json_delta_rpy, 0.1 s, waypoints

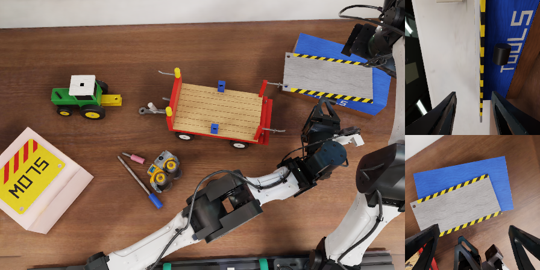R 451 -372 244, 33 -21 -92, -53 -85 0, 84. L 398 -297 109, 98 -20 -3, -2 3 -100, 44. Camera 23 28 898, 36 -2 -93, -4 -100 0

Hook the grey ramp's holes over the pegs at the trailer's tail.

{"right": {"position": {"x": 0.7, "y": -0.2, "z": 0.7}, "rotation": {"roll": 0.1, "pitch": -0.5, "yaw": -0.1}}, "left": {"position": {"x": -3.4, "y": -4.9, "z": -2.4}, "rotation": {"roll": -1.9, "pitch": -1.3, "yaw": 0.5}}}
